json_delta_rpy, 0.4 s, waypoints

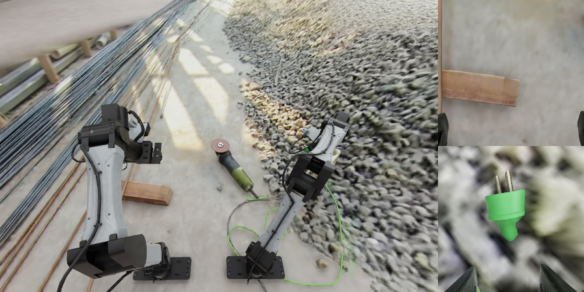R 441 -493 119, 35 -12 -93, 49 -82 29, 46. L 280 205 306, 46 -1 -89, -1 -100 1, 98. Camera -126 -58 821, 66 2 -75, 0 -100 -3

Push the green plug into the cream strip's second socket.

{"right": {"position": {"x": 16.5, "y": 6.7, "z": -12.8}, "rotation": {"roll": 2.8, "pitch": -3.2, "yaw": 5.0}}, "left": {"position": {"x": -0.1, "y": 0.0, "z": 0.0}}}
